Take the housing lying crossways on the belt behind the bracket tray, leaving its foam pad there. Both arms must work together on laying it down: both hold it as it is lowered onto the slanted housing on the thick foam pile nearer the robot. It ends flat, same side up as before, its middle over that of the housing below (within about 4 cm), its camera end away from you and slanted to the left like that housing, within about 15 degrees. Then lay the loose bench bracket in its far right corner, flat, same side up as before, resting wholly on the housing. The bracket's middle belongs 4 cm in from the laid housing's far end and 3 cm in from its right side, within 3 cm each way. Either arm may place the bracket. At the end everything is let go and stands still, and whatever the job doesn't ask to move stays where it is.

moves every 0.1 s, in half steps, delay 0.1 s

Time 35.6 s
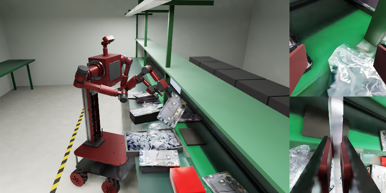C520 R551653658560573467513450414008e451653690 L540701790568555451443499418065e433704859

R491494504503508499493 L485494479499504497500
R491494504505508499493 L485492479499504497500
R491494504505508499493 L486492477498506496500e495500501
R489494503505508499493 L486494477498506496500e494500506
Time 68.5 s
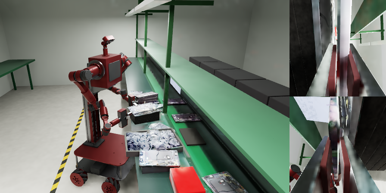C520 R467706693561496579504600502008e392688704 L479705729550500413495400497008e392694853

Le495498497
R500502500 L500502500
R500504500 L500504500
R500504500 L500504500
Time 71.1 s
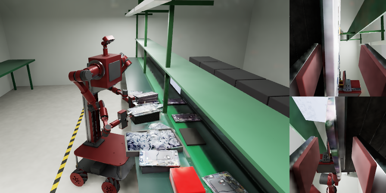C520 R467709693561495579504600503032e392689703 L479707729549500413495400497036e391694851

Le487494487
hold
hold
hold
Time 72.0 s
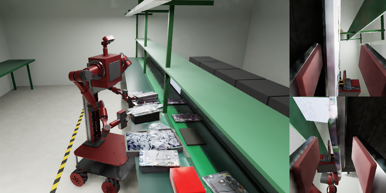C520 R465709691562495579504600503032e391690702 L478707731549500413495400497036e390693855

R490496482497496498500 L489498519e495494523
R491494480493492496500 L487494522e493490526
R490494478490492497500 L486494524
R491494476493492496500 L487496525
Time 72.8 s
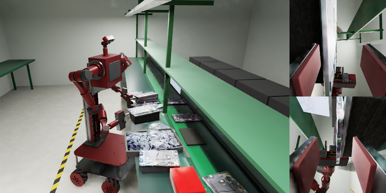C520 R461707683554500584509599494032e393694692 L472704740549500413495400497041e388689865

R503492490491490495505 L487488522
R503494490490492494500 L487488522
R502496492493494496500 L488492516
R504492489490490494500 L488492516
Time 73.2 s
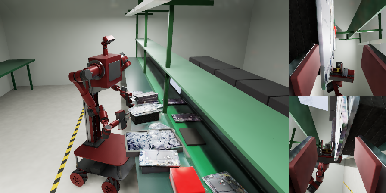C520 R462705681549503587513599489037e395695687 L470702744549500413495400497041e385686869

R507488485485484491500 L488488521
R508488484485484491500 L488488521
R507488481483482490500 L493494512
R508486479479480488500
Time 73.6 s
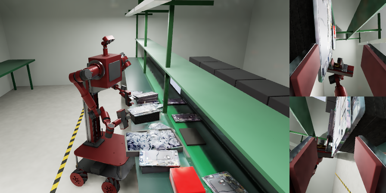C520 R463703678539510592522595480037e399696680 L468699748549500413495400497041e382684871

R506488483485486491500
R506488483485486491500
R507488481481480489500e515506444
R508490484485484491500e508506451
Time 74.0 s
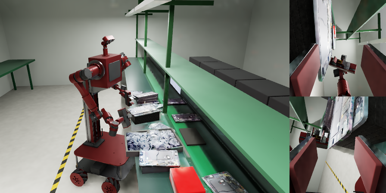C520 R464700675527519594533590472037e403697671 L468699748549500413495400497041e382683872

R509492482485486491506
R512490479481482489506
R509492485485486491500
R510494483485484491500
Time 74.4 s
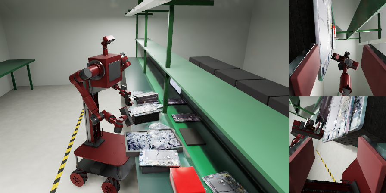C520 R467698671519529594543583466043e407697661 L468699748549500413495400497041e382683872

R514494480481480489500
R512494484486486492500e511498455
R513498487484486492500e509496454
R516500482479480488500
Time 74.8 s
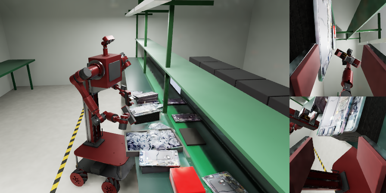C520 R469698668509539592553576463043e411695653 L468699748549500413495400497041e382683872

R514498485485486491500
R515500486486486492500
R519502484481482489500
R515500486486486492500
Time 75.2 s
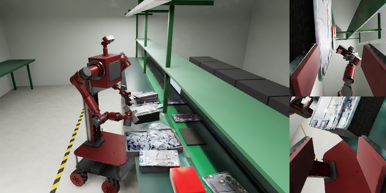C520 R472698665502550587564566461043e415693646 L468699748549500413495400497041e382683872

R515502486486486492505e514488462
R521504485483482490505e517484456
R518502485485486491500
R519504488484486492500
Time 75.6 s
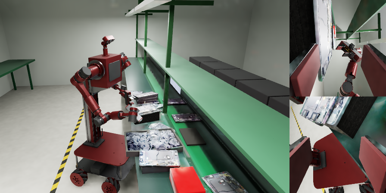C520 R476698662496559581572558462048e419690638 L468699748549500413495400497041e382683872

R523508486483484490500
R521506485485486491500
R520508486485486491500
R523510488485484491500
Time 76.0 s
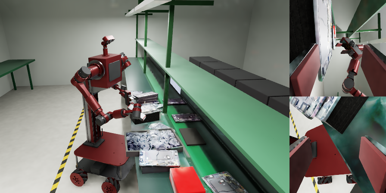C520 R480700660492568573580548464048e424687634 L468699748549500413495400497041e382683872

R523508488485484491500
R524508487483484490500
R524510487483484490500
R524510487484484492500
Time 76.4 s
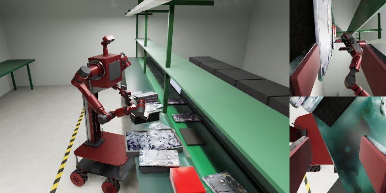C520 R485702657489577563588537470048e428683631 L468699748549500413495400497041e382683872

R524510487484484492500
R524510487483484490500
R526510488483486490500
R516506493491492495500
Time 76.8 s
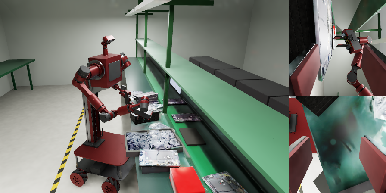C520 R490705655488585551593528476048e432680629 L468699748549500413495400497041e382683872

R514506492491490495500
R521508489486486492500
R526508488483486490500
R523510488483484490505
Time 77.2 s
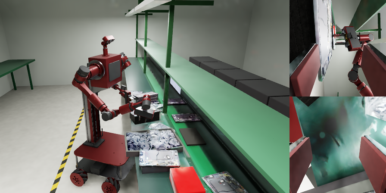C520 R494706653489590543596521483048e434677627 L468699748549500413495400497041e382683872

R523510488485484491505
R521508489486486492500
R514506492491492495500
R513506494491492495500
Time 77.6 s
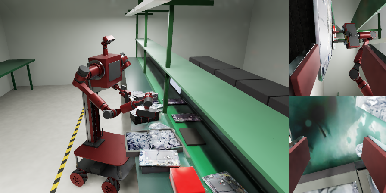C520 R498708650490594533599514490052e436675627 L468699748549500413495400497041e382683872

R516506493490490494500
R516506493490490494500
R514504492491492495500
R511504493491492495500
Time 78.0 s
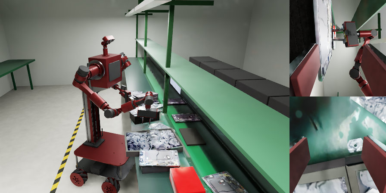C520 R501710649492596526600509496052e437674626 L468699748549500413495400497041e382683872

R509502496495494497500
R508504498495496497500
R509504496495494497500
R508504495495494497500
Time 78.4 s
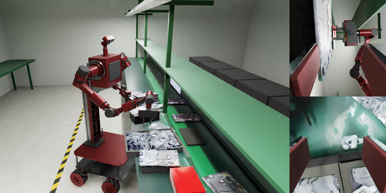C520 R503710648494598521600506501052e438673626 L468699748549500413495400497041e382683872

R508502495495496497500
R507502497495496497500e503502514
R507502497495496497500e502504515
R505502499
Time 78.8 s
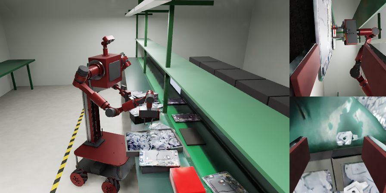C520 R505710647496598517600503504052e439673627 L468699748549500413495400497041e382683872

R504504498497496498500
R504502498
R504502498498498499500
R504502498497498498500
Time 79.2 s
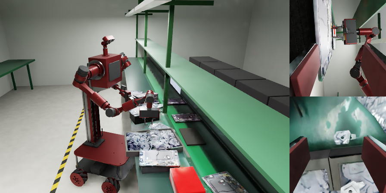C520 R506711646496599516600503506052e439673628 L468699748549500413495400497041e382683872

R504502498497496498500
R505502499
R504502498498498499500e503502514
R504502498497498498500e502504515
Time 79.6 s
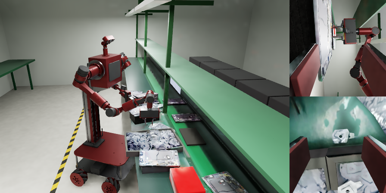C520 R507711646498599513600501508052e439673628 L468699748549500413495400497041e382683872

R504500500497498498500
R503502499497496498500
R504502498
R504502498
